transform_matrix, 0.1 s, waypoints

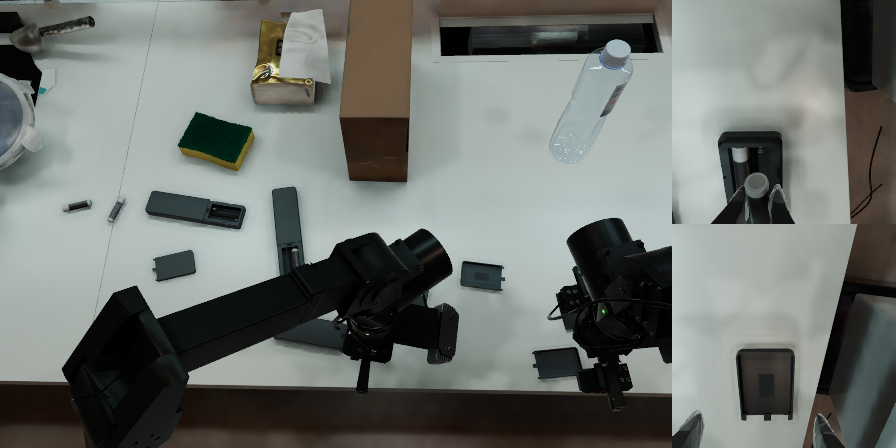R 205 -248 58, -2 0 -100, -99 -11 2, 55. L 218 14 48, -1 1 -100, -99 17 1, 9. Camera -1 4 864, 43 7 -90, 3 -100 -6
right matrix: 0.107 -0.994 -0.016 0.205 -0.994 -0.107 -0.002 -0.248 0.000 0.016 -1.000 0.058; gripper: 0.055
left matrix: -0.171 -0.985 -0.013 0.218 -0.985 0.171 0.014 0.014 -0.012 0.015 -1.000 0.048; gripper: 0.009

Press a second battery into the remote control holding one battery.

right matrix: 0.103 -0.995 -0.019 0.205 -0.995 -0.103 0.003 -0.248 -0.005 0.019 -1.000 0.058; gripper: 0.054
left matrix: -0.158 -0.987 -0.005 0.220 -0.987 0.158 0.015 0.012 -0.014 0.008 -1.000 0.032; gripper: 0.000
